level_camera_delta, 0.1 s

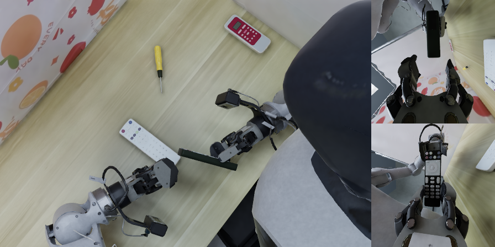R 77 1072 164, -79 -15 -60, -29 94 16, 41. L -39 1040 141, 84 11 53, -28 93 26, 66. Camera 1206, 0 97 22, 100 0 0

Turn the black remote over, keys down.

R500500500500500500481 L501501500499500500500
